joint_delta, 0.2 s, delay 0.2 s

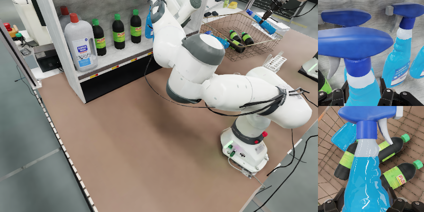R joints 16 -11 -6 -147 27 152 -35, 495 -413 219, 25 27 -93, 40 -90 -16, 77. L joints 68 74 -92 -115 119 141 -53, 744 413 341, 83 -24 -51, -28 -96 -1, 52. Camera -58 1145 768, 47 -47 -75, -63 -77 9

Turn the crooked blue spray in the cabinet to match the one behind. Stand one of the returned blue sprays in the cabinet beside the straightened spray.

R574493445525696437258460 L499509505506492518522517
